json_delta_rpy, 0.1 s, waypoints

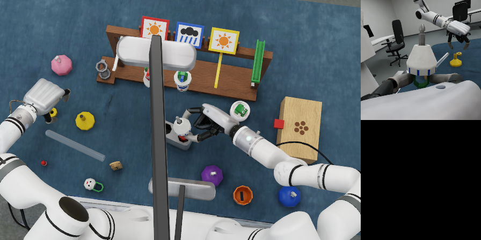R 285 18 171, -39 91 -15, 90 35 -24, 25, tips -1 94 124, -16 117 151, -14 79 81, -30 80 71, -46 83 61. L 337 398 66, -10 -28 -96, 95 -31 -1, 53, tips 2 82 133, 19 131 150, 18 80 81, 34 81 71, 54 79 71. Camera -4 -1 1354, 26 3 -97, 11 -99 0

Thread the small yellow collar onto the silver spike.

{"right": {"position": {"x": 0.1, "y": -0.9, "z": -0.5}, "rotation": {"roll": -0.1, "pitch": -0.2, "yaw": 0.3}, "grip": 0.00, "thumb": {"thumb_x": 0.0, "thumb_y": -0.2, "thumb_z": 0.3}, "index": {"index_x": 0.0, "index_y": -0.5, "index_z": -0.1}}, "left": {"position": {"x": 1.9, "y": 18.1, "z": -7.3}, "rotation": {"roll": 0.4, "pitch": -0.1, "yaw": 0.1}, "thumb": {"thumb_x": -0.1, "thumb_y": 0.6, "thumb_z": -0.6}, "index": {"index_x": 0.1, "index_y": -0.8, "index_z": -0.1}}}
